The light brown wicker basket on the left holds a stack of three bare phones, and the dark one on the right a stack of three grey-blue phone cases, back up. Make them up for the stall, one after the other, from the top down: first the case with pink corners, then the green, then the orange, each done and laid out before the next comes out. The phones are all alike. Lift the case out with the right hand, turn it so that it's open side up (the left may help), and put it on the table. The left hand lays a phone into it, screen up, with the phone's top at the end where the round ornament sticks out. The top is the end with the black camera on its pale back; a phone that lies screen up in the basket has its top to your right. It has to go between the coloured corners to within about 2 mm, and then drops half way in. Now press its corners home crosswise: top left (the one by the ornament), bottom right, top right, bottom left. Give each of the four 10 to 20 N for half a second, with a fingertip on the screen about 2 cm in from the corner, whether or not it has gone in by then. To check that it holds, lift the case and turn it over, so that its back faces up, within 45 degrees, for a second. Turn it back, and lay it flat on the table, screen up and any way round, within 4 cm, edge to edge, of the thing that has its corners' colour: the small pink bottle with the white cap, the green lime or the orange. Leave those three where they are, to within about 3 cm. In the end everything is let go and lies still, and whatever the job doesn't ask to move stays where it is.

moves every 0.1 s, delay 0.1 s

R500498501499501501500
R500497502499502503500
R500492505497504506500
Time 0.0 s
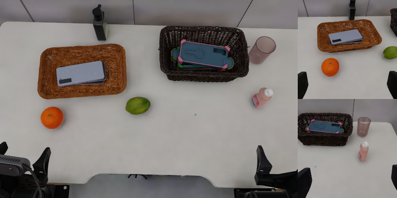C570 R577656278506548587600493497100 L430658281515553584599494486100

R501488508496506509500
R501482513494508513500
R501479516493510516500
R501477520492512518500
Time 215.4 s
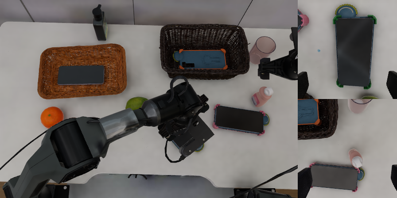C570 R591670336505595530600493503098 L527696305512599507423514438099

R485503520497474493500 L500482501
R484504519497474493500 L500486500
R483504519498474493500 L501487501
R482504519498474493500 L501486501
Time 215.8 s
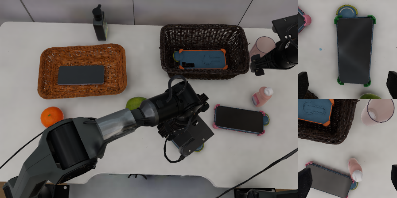C570 R586672343504596529594487530098 L527694305513599507423514438099

R481505519498474493500 L501486501
R481506518498474493500 L501488501
R480506517498475494500 L502491501
R480506517498475494500 L501495501
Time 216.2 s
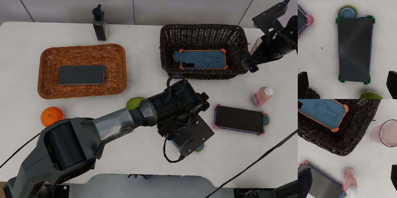C570 R580674350502596528581482555098 L527692305514599508423516438099

R479507516498474493500
R478507516499474493500
R477508515499474493500
R477508514499474494500
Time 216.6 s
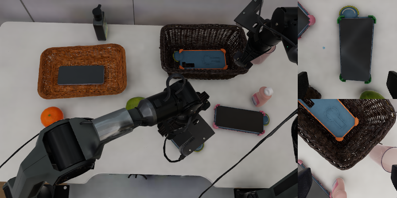C570 R573676356500596528561478576098 L527691305514599508423516438099

R477508514499474494500
R476509513499474494500
R475509513499475494500
R474510512499475494500
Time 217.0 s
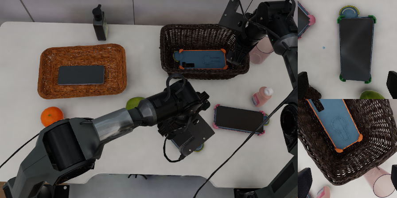C570 R566680361498596527537476590098 L527691305514599508423516438099

R474510511499475493500
R477517508497477494500
R480522506496480495500
R488519503496487496500
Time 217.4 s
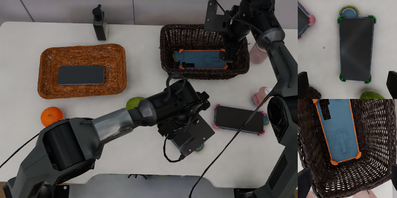C570 R559685365497597524511476596098 L527691305514599508423516438099

R493518500496492497500
R495516499496495498500
R496515499496496499500
R497514499496496499500
